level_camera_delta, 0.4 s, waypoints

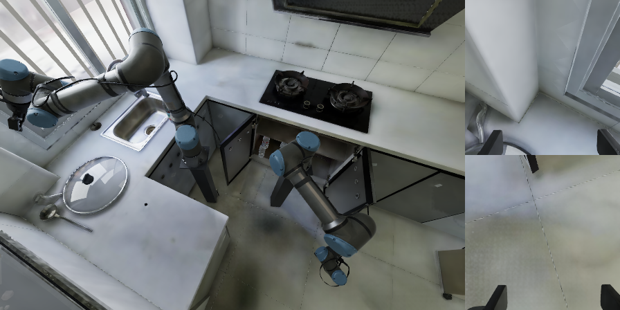R 591 1538 52, 15 92 36, 75 14 -65, 87. L -949 597 546, -64 77 -7, -10 0 99, 87. Camera 1698, -3 86 51, 100 4 0

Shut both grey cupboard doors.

R593429536504456497500 L500500500500500500501
